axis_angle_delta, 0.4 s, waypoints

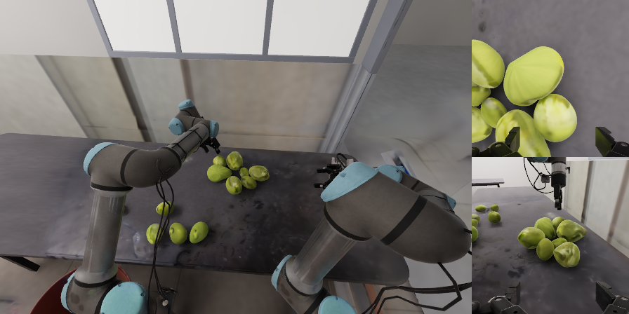R 531 -352 191, 29 83 -47, 95 -32 1, 87. L 745 158 112, -13 -40 -91, 46 79 -41, 88. Camera -102 -17 949, 70 4 -71, 6 -100 1

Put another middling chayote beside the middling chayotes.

right position: 0.0 0.0 0.0
left position: -1.0 -3.0 -7.0; rotation: 0.31 0.95 0.04 0.2
